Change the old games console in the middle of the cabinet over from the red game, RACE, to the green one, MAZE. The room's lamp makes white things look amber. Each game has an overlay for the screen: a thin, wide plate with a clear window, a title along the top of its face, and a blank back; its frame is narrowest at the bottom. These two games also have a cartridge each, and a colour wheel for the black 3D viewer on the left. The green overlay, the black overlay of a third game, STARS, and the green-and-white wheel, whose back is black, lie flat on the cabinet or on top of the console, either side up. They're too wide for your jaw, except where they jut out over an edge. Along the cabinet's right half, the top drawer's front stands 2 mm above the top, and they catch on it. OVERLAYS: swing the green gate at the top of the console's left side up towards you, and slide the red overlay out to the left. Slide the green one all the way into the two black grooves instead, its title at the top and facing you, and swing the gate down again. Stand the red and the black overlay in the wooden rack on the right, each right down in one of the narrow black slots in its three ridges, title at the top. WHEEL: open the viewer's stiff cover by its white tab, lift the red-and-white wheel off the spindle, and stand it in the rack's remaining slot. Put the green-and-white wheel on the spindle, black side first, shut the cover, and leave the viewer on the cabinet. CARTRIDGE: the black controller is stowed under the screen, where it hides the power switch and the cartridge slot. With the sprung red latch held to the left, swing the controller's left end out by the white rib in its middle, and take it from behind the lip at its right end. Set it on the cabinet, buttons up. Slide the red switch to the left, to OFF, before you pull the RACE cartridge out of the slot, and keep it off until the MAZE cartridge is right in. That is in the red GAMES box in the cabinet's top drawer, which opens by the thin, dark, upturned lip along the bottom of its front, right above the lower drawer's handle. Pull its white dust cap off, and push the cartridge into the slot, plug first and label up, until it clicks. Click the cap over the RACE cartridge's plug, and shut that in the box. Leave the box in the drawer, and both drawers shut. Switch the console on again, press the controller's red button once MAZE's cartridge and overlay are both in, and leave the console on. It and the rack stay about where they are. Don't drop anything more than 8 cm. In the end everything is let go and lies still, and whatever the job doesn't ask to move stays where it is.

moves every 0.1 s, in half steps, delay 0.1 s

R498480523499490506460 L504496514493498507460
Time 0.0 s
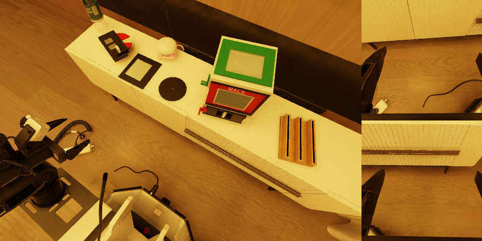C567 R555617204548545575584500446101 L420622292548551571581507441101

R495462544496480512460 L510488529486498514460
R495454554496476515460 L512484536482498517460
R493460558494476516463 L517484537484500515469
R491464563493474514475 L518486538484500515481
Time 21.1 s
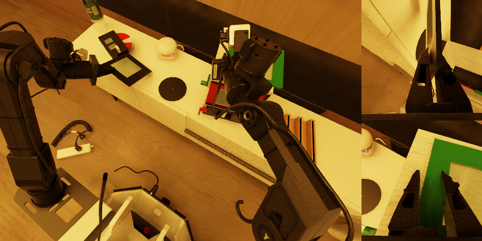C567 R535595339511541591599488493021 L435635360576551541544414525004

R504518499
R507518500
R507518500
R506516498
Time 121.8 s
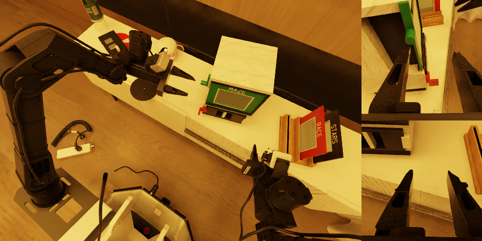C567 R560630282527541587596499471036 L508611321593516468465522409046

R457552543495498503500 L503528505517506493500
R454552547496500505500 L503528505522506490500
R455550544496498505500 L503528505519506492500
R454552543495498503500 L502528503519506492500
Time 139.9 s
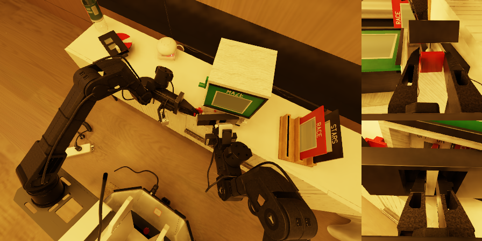C567 R533647310499525597600498502010 L516646316587512453489599504024

R501494487 L502498511
R501494487 L502498511
R502494484498502501491 L502498511
R501494487 L502498511
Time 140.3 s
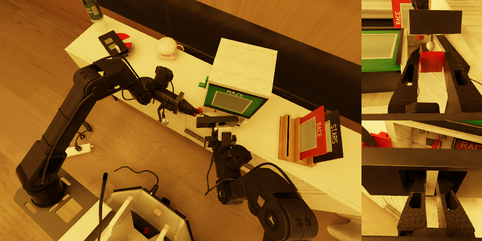C567 R532647308498526597600498503010 L516646316587512453489599504024

R501494487 L502498511
R502492484497500499491 L502498511
R502488489 L502498511
R505484497 L502498511
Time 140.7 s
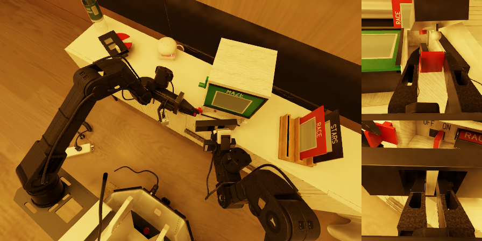C567 R531649305497529596600499503010 L516646316587512453489599504024

R506486501 L502500511
R506488501 L502500511
R506488501 L502498511
R506488501 L502498511
R506488501 L502498511
R506490501 L502498511
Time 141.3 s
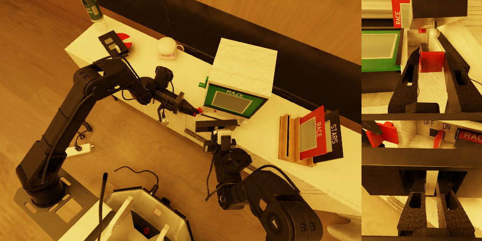C567 R532648305497529596600499503010 L516646316587512453489599504024

R503494501 L502498511
L502498511
L502498511
L502498511
R496494483486502500491 L514500500
R491490468473502499491 L527502490
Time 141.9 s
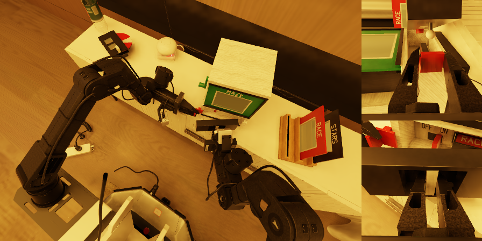C567 R532647304498530595600498502010 L516646316587512453489599504024

R482454466483494504491 L523502492503498498523
R481422474498488508491 L511502495503500498523
R491434487504492507491 L504502495502502499518
R494434492510492508491 L504502481497506499500
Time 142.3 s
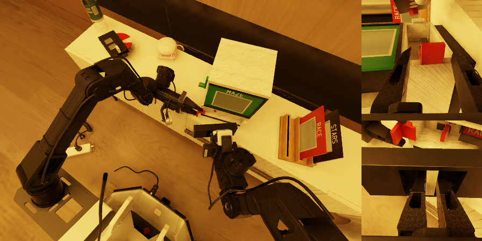C567 R529639298493540592600501507010 L519646318589513457489599507045

R491432489514490510491 L503502479494506499500
R492430488515490512491 L503502479494506499500
R493428490517490511491 L476500492496506501500
R496430491517490508491 L450496504496506501500
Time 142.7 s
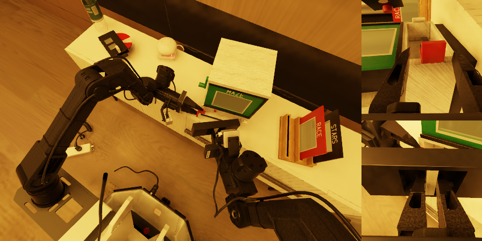C567 R526628296484531594599508515010 L518646318589513457489599508045

R495428489517492508491 L434492517494504502500
R498452494512496507491 L459494503493504500500
R496446491513492506491 L480490484484504505500
R492436488514490507491 L487486470475504509500
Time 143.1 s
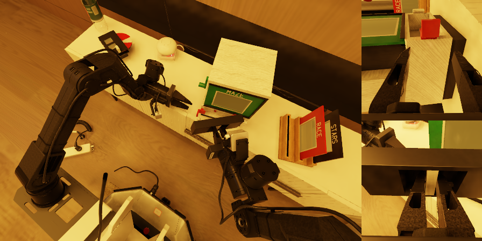C567 R525618295478522595597510520010 L509644324590514458488599506045

R497430488517492508491 L488480472475504509500
R498456494511496505491 L494478466471502510537
R501484497 L496476462464500514537
L497476459464502514522
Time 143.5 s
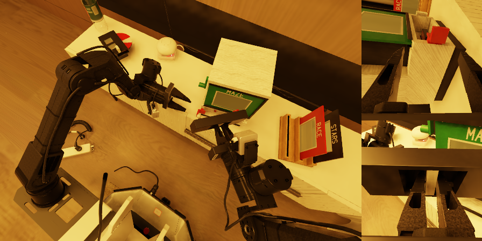C567 R525608293473513595596512525010 L507640321590514459478596485078

L498474458464502514500
L498476461464500514500
L495476460464500514500
L495476460464500514500
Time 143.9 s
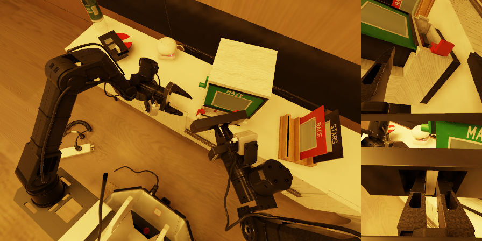C567 R525608293473514595596512525010 L505635318590514459469587461081

L496476462465500516500
L496478462465500516500
L496476462462498515500
L496478462462498515500
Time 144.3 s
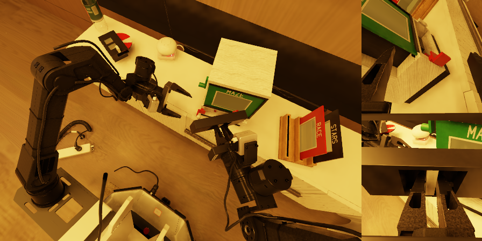C567 R525609293473514595596512525010 L504630315591515462463571440081

L496480462464500514500
L497480463464498514500
L497480463464498514500
L496480462463498513500
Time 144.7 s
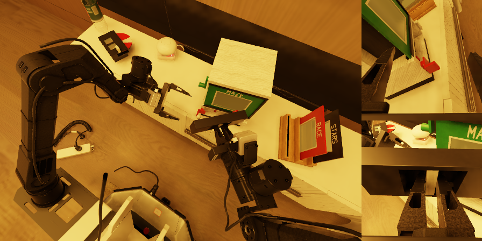C567 R525609293473514595596512525010 L503626312592516464461550423081

L497480463463498513500
L496482464463498513500
L496482464463498513500
L496482464466498513500
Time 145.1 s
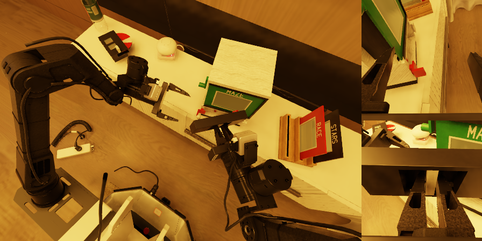C567 R525609293473514595596512525010 L503622310593516467463525410081

L498482465466498513500
L498482465463498513500
L497486463462500511500
L496486464462498511500
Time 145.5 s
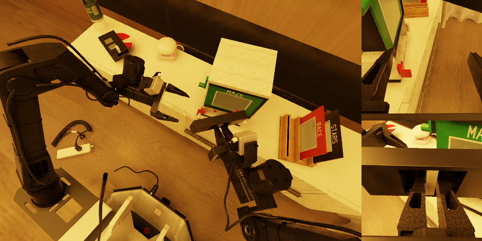C567 R525609293473514595596512525010 L502618307593517469468500405081

L497486466463498513500
L497484466464498512500
L498486468463498510500
L498488465462498511500
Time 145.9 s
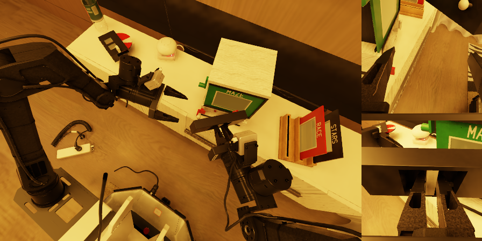C567 R525609293473514595596512525010 L501616305594518471476477406081

L498488465462498511500
L498486465463500510500
L498488468463500510500
L498488468462498511500
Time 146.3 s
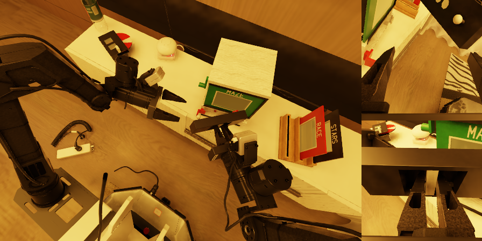C567 R525609293473514595596512525010 L501612303595518474485450414081

L498490468462498511500
L498490465462500511500
L500490467462500511500
L500490467462500508500
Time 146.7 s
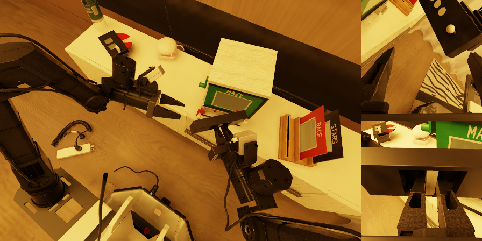C567 R525609293473514595596512525010 L501610301595518475494432427081

L500490467462500508500
L500492467461500509500
L501488468462500508500
L501490468463500510500
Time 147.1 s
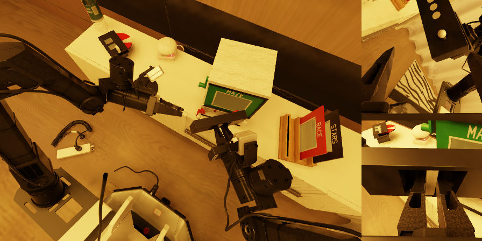C567 R525609293473514595596512525010 L501607299596518477504414450081

L501492468461500509500
L500496471476504504500
L500498471477504505500
L502494470467500508500
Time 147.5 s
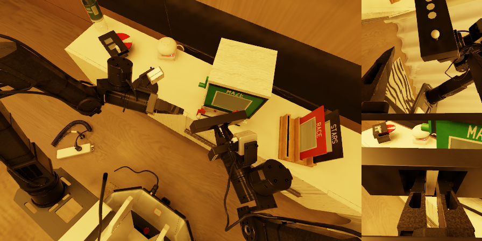C567 R525609293473514595596512525010 L501605298596518477510406468081

L501494473477504505500
L500496471481506503500
L501494473473502506500
L502494474477502505500
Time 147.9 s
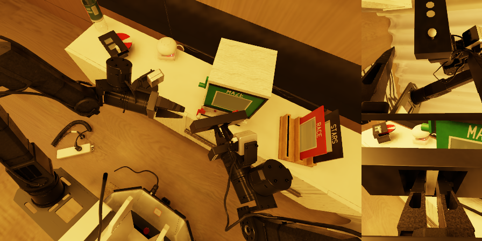C567 R525609293473514595596512525010 L501604296596518478515402485081

L501496476487506502500
L499502477491508501500
L500502478494508499500
L500502478496508501500
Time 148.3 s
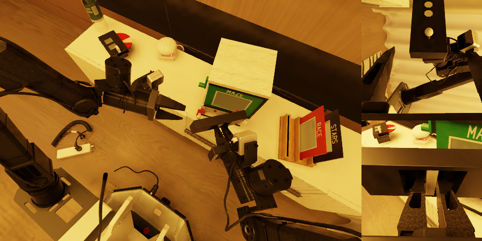C567 R525609293473514595596512525010 L501603296596518478516402489081

L501504480496508501500
L501504480496508501500
L501502480496506501500
L501502480496506501500
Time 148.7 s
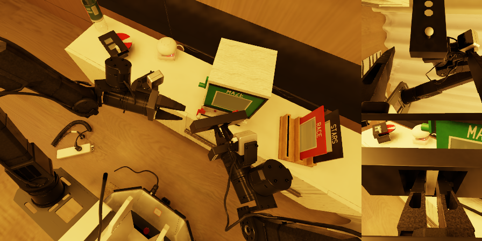C567 R525609293473514595596512525010 L501603296596518478516402490081

L500502478497508499500
L500502478497508499500
L501502480496508501500
L501502480496508501500
L500502481497508499500
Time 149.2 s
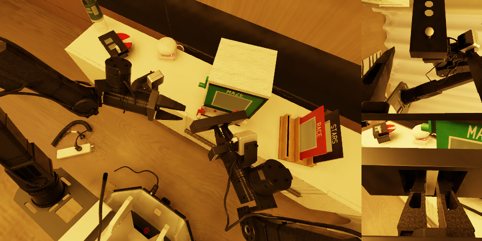C567 R525609293473514595596512525010 L501604296596518478516402490081

L500502481497508499500
L501502480497508499500
L501502480497506499500
L501502480496506498500
L501502480496508501500
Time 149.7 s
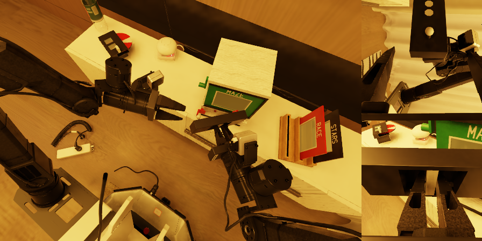C567 R525609293473514595596512525010 L502603296596517479515402489081

L500506478496508501500
L498504479496508501500
L501504480497508499500
L500504478496508501500
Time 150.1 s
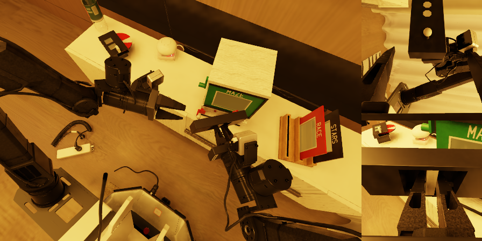C567 R525609293473514595596512525010 L502603296596517478515402489081

L500504478496508501500
L501504480496508501500
L501504480496508501500
L500504478496508501500
L525510465496510501500
L551518450494512499500
L559522444493514500500
L556522451494512502500
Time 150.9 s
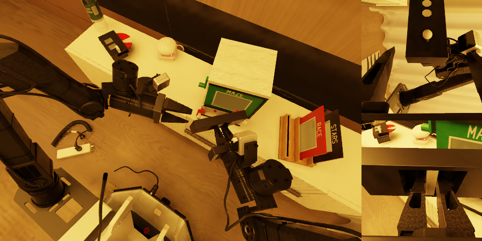C567 R525609293473514595596512525010 L508605292595517476515402490081

L555514456496510501500
L536510464496510501500
L515508471496510501500
L503504476496508501460
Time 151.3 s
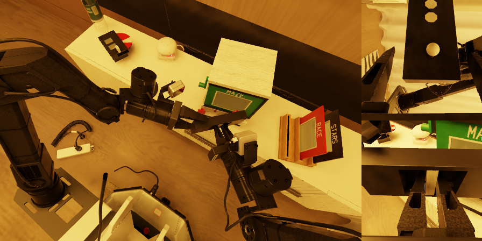C567 R525609293473514595596512525010 L515606289595517475515402490081

L502504477497508499460
L500504478497508499460
L500504478496508501460
L502504477496508501460
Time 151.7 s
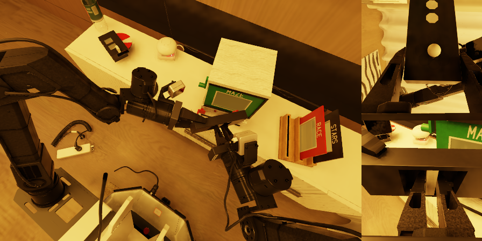C567 R525608293473514595596513525010 L515606289595517475515402490056

L501504476497508499460
L501504476497508499490
L502504477496508501490
L502502477496508501490
L500504478496508501490
R500500500500500500523 L500504478497508499490
R500500500500500500523 L502504477497508499490
R500502500500500500517 L502502477497508499490
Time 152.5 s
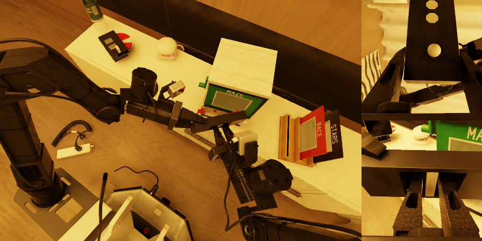C567 R525608293473512595596512525030 L515608289595518474516402491056

R499506498 L500498478497506499490
R499506498 L501496480496506498490
R499508498 L500494478498508497490
R499508498 L500492478498508497490
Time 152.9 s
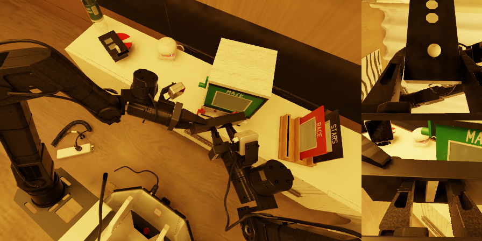C567 R525607293473512596596512525032 L515608289595519475517402491056

R508506476 L500494478498508497490
R518502452 L500492478498508497490
R524496439 L500492478498508497490
R526492437 L500492478498508497490
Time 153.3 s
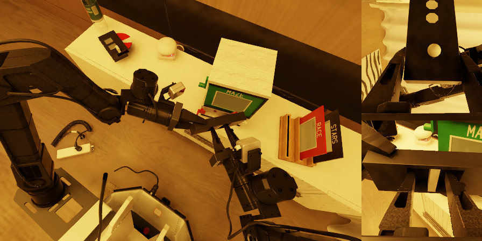C567 R525607288472512595596513527032 L515608289595519475518402491056

R516518480493508493500 L473486482506502501490
R503544522485516488500 L445480486512494504490
R491560544482516488500 L431472486515492504490
R485568546482512491494 L438482486515494504490
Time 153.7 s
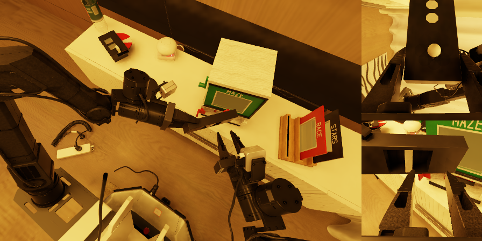C567 R529612287482519596598508517032 L507607290595526484523404485056

R490572547483514492494 L446496488516496506490
R492572546485516491500 L451504487515496509490
R495572547486518493500 L457510493515498509490
R499572549488518496500 L462514494517500508490
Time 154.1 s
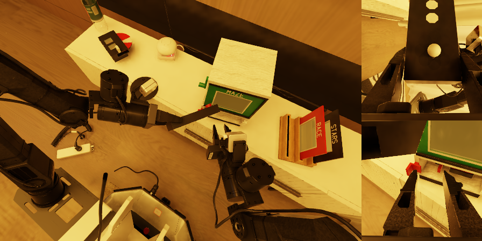C567 R529623296496528596600503503026 L497608292594534495532409475056

R503572548491518497500 L467518498518498509490
R505574547493522497500 L471524500518498512490
R505576544494524499500 L477524501519500511490
R502572542494522499500 L481524500517502511490
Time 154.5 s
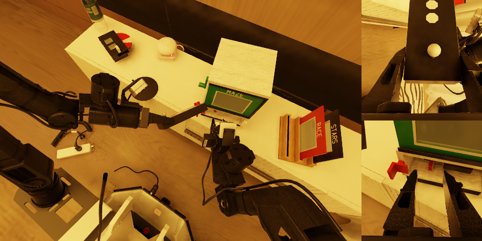C567 R531634305512531594599502487026 L491614296590544507543418463056

R500574540496526498500 L485528503518502512490
R500576543499530498500 L488532508523502513490
R493568533497522499500 L492528503517504511490
R490546514497508499500 L497536507518506512490
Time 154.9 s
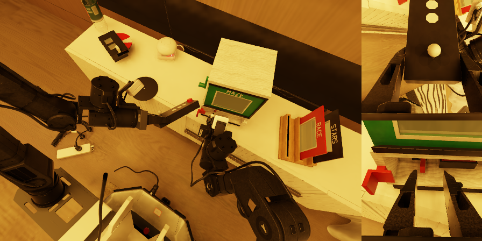C567 R533643313529531591595501470026 L487619299585550515551428453056

R494524502 L499544517524504518490
R500506500 L504548528527504518490
L511548531527506518490
L516546539528504517490
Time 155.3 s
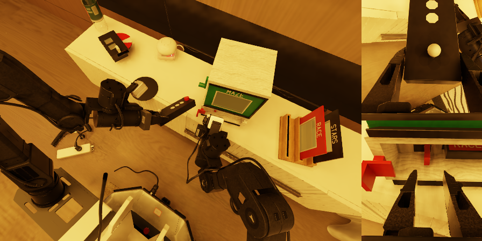C567 R532648313530532590595500468026 L486628306578558526560445441056

L520546542527506516490
L518530524515506509490
L520530527514504507490
L525532538520506508490
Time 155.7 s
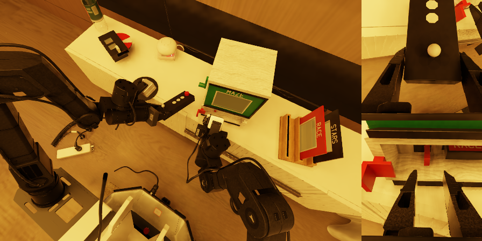C567 R532647314530532590595500468026 L487636315571561536565464433056

L524532537517506508490
L524534537517506508490
L526530547522504505490
L529532551522504505490
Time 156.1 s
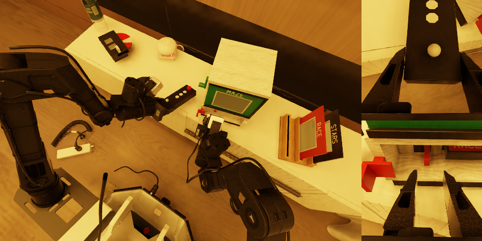C567 R532647314530532590595500468026 L490643328566559546567482428056

L526532550519504504490
L528528553520504501490
L528524553522504500490
L525544534514504500490
